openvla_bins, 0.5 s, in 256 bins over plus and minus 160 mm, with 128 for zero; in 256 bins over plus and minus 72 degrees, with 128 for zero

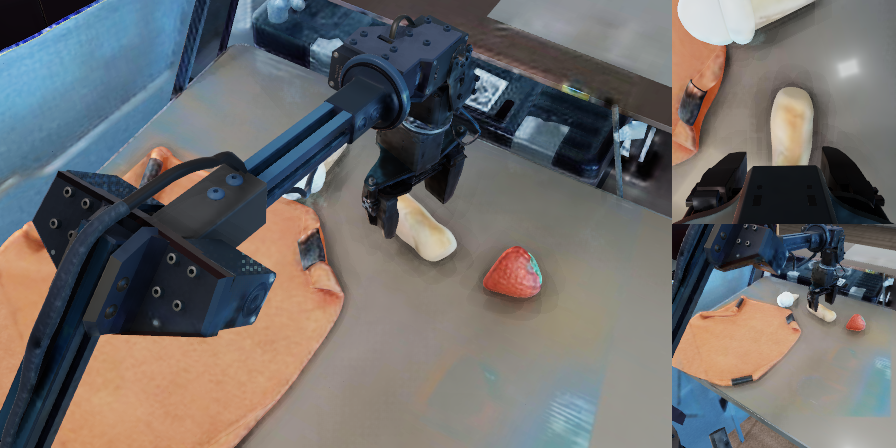R 61 -17 698, -3 65 76, 77 -47 43, 56. Camera 578, 0 -63 -78

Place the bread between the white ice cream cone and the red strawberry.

101 131 75 128 128 128 255
